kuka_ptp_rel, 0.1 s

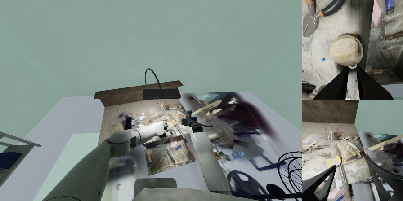R joints 5 -9 -1 97 0 -40 0, 603 -301 222, 79 -10 -61, 0 -99 16, 89. L joints 47 7 -94 -49 16 49 36, 517 -58 12, -3 1 -100, -98 -18 3, 21. Torso joints -121. Base. Camera 158 58 948, 69 -1 -72, -1 -100 0

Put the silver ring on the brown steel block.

L: PTP_REL {A1 0.22, A2 0.97, A3 -0.07, A4 -2.68, A5 -0.48, A6 1.63, A7 -0.72}
L: GRIP(15.7)
